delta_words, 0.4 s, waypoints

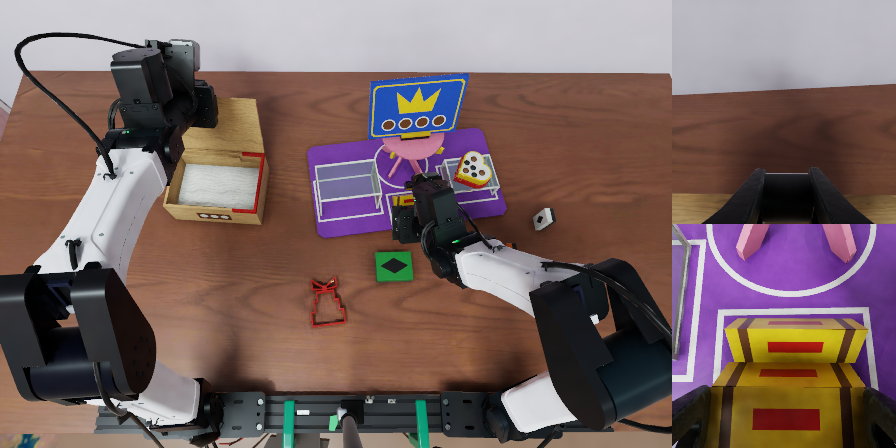R 166 754 309, -8 77 63, 99 2 11, 71. L -231 566 461, 6 54 84, 100 1 -8, 20. Camera 793, 1 94 35, 100 -1 0

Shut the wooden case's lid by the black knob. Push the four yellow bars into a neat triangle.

R down 1 tipright 1 close 41 L left 5 down 2 near 73 tipnear 5 close 20
